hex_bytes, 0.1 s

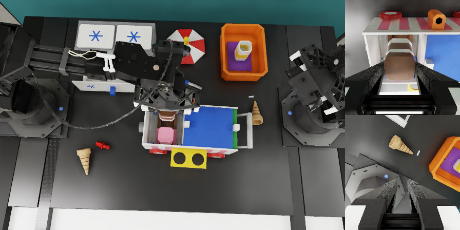R 315 559 211, -17 98 0, -47 -9 88, 17. L -7 607 179, -1 100 0, 100 1 -8, 43. Camera 791, 1 97 26, 100 -1 0

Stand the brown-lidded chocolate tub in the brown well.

800800800800800800B5E8007FE85F800800800FFF
